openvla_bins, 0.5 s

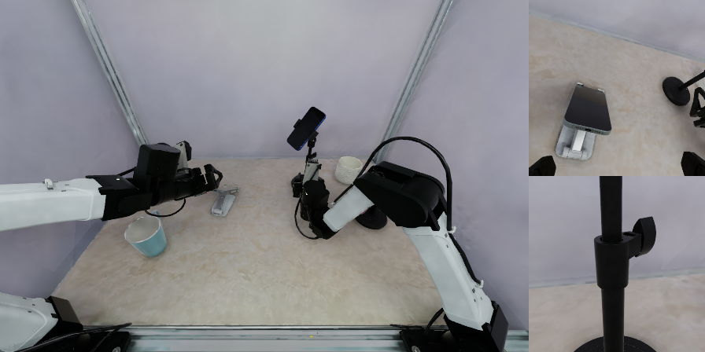R 164 1 749, 13 -62 77, 99 7 -12, 52. L -174 13 588, 34 -12 93, 89 -27 -36, 92. Camera 575, 0 -77 -64

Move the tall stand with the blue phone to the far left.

129 123 134 128 128 128 144 128 128 128 128 128 128 255
